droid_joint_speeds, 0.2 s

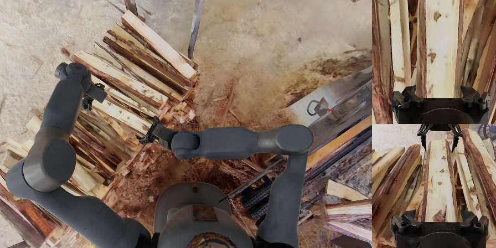R joints -146 -78 105 104 108 -21 30, 427 269 963, 34 69 -64, 90 -44 0, 87. L joints 103 60 -29 -74 -37 -24 50, 541 481 965, 8 16 -98, -89 45 0, 88. Camera 220 59 1937, 23 1 -97, 4 -100 0

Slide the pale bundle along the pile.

[-0.03, -0.26, 0.03, -0.34, 0.02, -0.05, -0.08, 0.15, 0.01, -0.03, -0.04, 0.00, 0.03, 0.02, 0.02, 0.15]
